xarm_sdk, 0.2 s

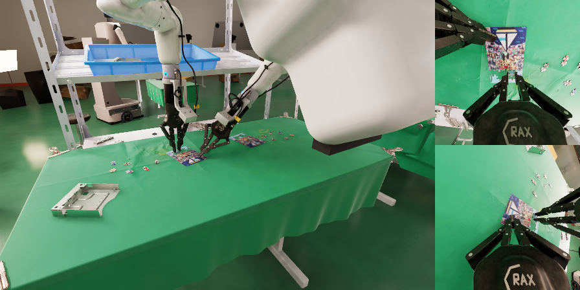R 341 88 16, 2 71 -71, 72 48 50, 0. L 421 155 21, -1 1 -100, -23 97 1, 17. Camera -345 385 381, 81 -43 -40, -47 -88 0
right.set_servo_cartesian([340.7, 88.0, 15.5, 144.8, -29.9, 142.7])
right.set_gripper_position(0)
left.set_servo_cartesian([420.7, 154.9, 21.3, 179.3, -0.3, -166.9])
left.set_gripper_position(149)

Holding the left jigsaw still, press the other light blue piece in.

right.set_servo_cartesian([340.7, 87.8, 15.6, 144.8, -29.8, 142.8])
left.set_servo_cartesian([425.4, 144.6, 21.6, 179.7, 0.0, -167.1])
left.set_gripper_position(81)
